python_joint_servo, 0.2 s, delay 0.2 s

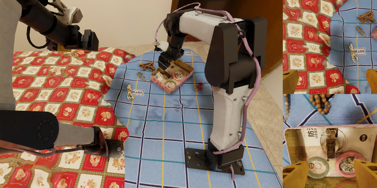R joints 21 125 109 -66 -5 -30, 421 -51 101, 10 14 -99, 78 -63 -1, 64. L joints 13 78 101 -86 7 10, 274 271 306, 46 -2 -89, 1 -100 3, 94. Camera -57 -5 562, 52 13 -84, 12 -99 -8
right.servo_j([0.372, 2.180, 1.904, -1.149, -0.087, -0.515])
right.gripper.move(0.064)
left.servo_j([0.223, 1.367, 1.763, -1.501, 0.123, 0.178])
left.gripper.move(0.094)

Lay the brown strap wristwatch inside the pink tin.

right.servo_j([0.371, 1.959, 1.867, -1.350, -0.083, -0.517])
right.gripper.move(0.094)
